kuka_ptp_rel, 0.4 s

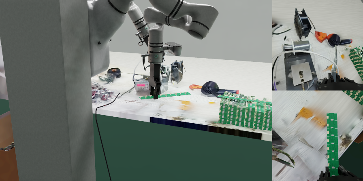R joints 20 79 -125 -129 -125 -95 292, 175 -236 90, 1 2 -100, -75 -66 -2, 30. L joints -95 -115 117 44 113 63 -225, 395 -189 189, 22 -44 -87, -36 -87 35, 13. Camera -978 -641 487, 88 37 -30, 39 -92 0

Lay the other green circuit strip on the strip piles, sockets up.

R: PTP_REL {A1 -12.37, A2 -16.28, A3 21.36, A4 6.55, A5 17.02, A6 3.53, A7 -7.68}
R: GRIP(9.9)
L: PTP_REL {A1 1.35, A2 1.40, A3 7.88, A4 7.82, A5 1.58, A6 -3.09, A7 -8.40}
L: GRIP(0.0)
